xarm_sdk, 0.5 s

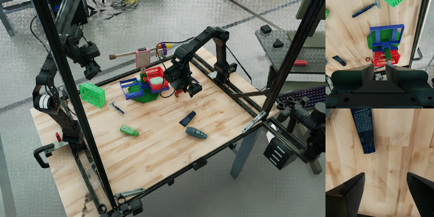R -79 -143 135, -18 -13 -98, 98 1 -18, 49. L 160 229 293, 1 -59 -81, 97 -18 14, 19. Camera -791 462 1036, 57 -36 -74, -53 -85 0
right.set_servo_cartesian([-78.6, -142.6, 134.5, -169.6, 7.4, 92.0])
right.set_gripper_position(517)
left.set_servo_cartesian([160.1, 229.5, 292.8, 170.1, 34.7, 73.9])
left.set_gripper_position(205)

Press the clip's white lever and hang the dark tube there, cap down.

right.set_servo_cartesian([-114.9, -130.5, 81.3, -176.7, 15.7, 99.5])
right.set_gripper_position(522)
left.set_servo_cartesian([160.2, 229.4, 293.0, 170.0, 34.7, 73.9])
left.set_gripper_position(212)
